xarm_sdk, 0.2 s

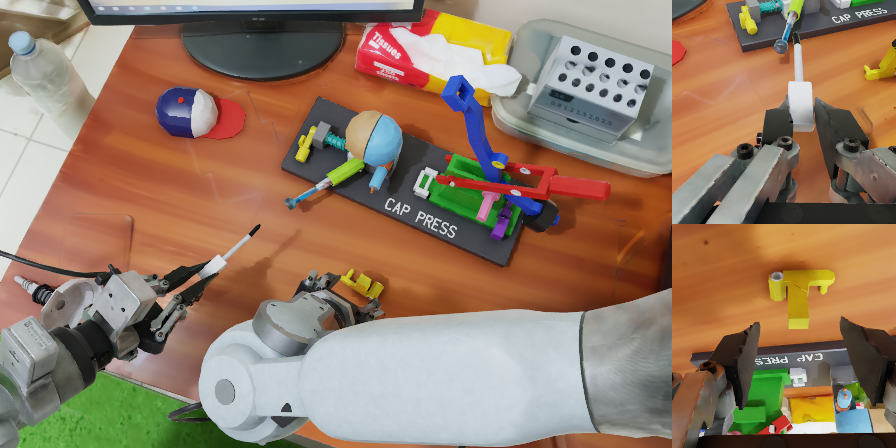R 400 33 74, 49 -13 -86, 23 97 -1, 49. L 359 207 105, 77 -39 -50, -46 -89 0, 15. Camera 240 4 842, 29 10 -95, 32 -95 0
right.set_servo_cartesian([400.3, 33.1, 74.4, -179.4, 30.4, 166.7])
right.set_gripper_position(454)
left.set_servo_cartesian([359.2, 207.1, 105.1, -180.0, -60.1, -27.1])
left.set_gripper_position(142)

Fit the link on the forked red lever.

right.set_servo_cartesian([399.1, 34.1, 72.5, -179.6, 30.0, 166.3])
right.set_gripper_position(460)
left.set_servo_cartesian([359.1, 207.1, 105.0, -180.0, -60.1, -27.1])
left.set_gripper_position(0)
